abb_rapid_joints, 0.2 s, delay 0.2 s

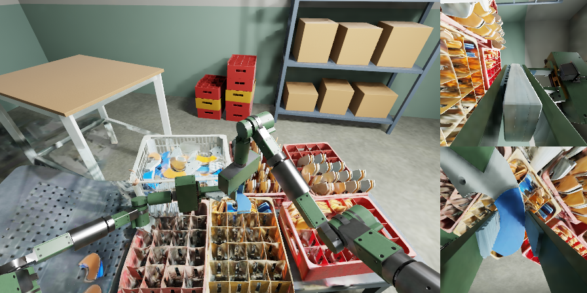R joints 154 -102 -117 -57 21 115 -13, 622 -60 311, 5 2 -100, 71 -70 2, 35. L joints -119 -77 148 -59 35 -43 -149, 648 9 296, 18 -98 -2, -1 -3 100, 13. Torso joints 570. Base. Camera 135 -1 908, 79 0 -62, 0 -100 -1
T_ROB_R: MoveAbsJ [154.0,-102.0,-116.6,-56.7,20.6,115.0,-12.9], vmax, fine, tool0;
T_ROB_R: g_MoveTo 34.7;
T_ROB_L: MoveAbsJ [-119.1,-77.0,148.2,-59.4,34.9,-43.5,-149.4], vmax, fine, tool0;
T_ROB_L: g_MoveTo 12.8;
Set_torso [569.8];
Set_base [0.0,0.0,0.0];

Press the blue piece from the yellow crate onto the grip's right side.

T_ROB_R: MoveAbsJ [153.9,-101.8,-116.9,-56.5,20.8,114.9,-13.0], vmax, fine, tool0;
T_ROB_R: g_MoveTo 18.1;
T_ROB_L: MoveAbsJ [-119.6,-77.1,148.1,-59.8,34.4,-43.9,-150.1], vmax, fine, tool0;
T_ROB_L: g_MoveTo 0.0;
